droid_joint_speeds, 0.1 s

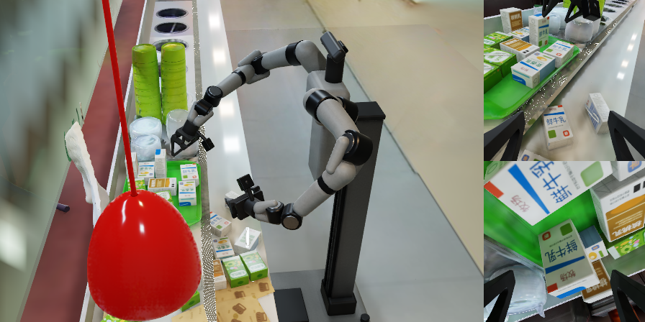R joints -50 44 -54 -108 -54 -6 -66, 533 -84 243, 48 3 -88, 42 87 26, 83. L joints -31 94 -71 -110 62 -41 -45, 342 228 252, 44 -87 -22, -88 -47 11, 73. Camera 464 1584 1324, -8 -82 -56, -99 10 0

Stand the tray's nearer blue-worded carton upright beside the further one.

[0.09, -0.07, 0.19, 0.07, 0.56, 0.27, -0.21, 0.08, 0.00, 0.00, 0.00, 0.00, 0.00, 0.00, 0.00, 0.18]
